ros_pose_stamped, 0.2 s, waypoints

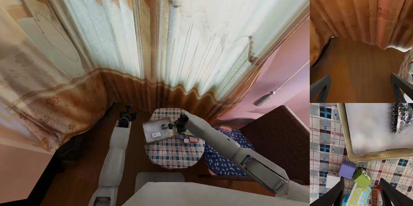R 493 -151 116, -2 7 -100, 99 16 -1, 53. L 599 279 222, 77 6 -63, -3 -99 -14, 89. Base. Camera 158 59 953, 60 0 -80, 0 -100 0
right_pose: {position: {x: 0.4927, y: -0.1514, z: 0.1159}, orientation: {x: -0.649, y: -0.760, z: -0.019, w: 0.029}}
right_gripper: {position: 0.0532}
left_pose: {position: {x: 0.5991, y: 0.2786, z: 0.2224}, orientation: {x: -0.902, y: 0.044, z: -0.426, w: 0.055}}
left_gripper: {position: 0.0895}
base: {forward: 0.0000, left: 0.0000, turn_left: 0.000}

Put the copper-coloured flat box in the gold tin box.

right_pose: {position: {x: 0.4820, y: -0.1789, z: 0.1159}, orientation: {x: -0.680, y: -0.732, z: -0.021, w: 0.024}}
right_gripper: {position: 0.0543}
left_pose: {position: {x: 0.5994, y: 0.2786, z: 0.2226}, orientation: {x: -0.902, y: 0.044, z: -0.427, w: 0.055}}
base: {forward: 0.0000, left: 0.0000, turn_left: -0.001}
